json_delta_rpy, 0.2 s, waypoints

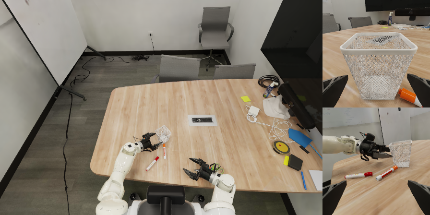R 362 -147 98, 50 86 -12, 83 -52 -19, 89. L 582 67 62, 57 -77 -29, -81 -59 0, 89. Camera -84 2 1196, 66 3 -75, 3 -100 -2

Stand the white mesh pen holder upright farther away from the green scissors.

{"left": {"position": {"x": 18.0, "y": -27.0, "z": -9.6}, "rotation": {"roll": 0.0, "pitch": 0.3, "yaw": -0.2}, "grip": 1.00}}
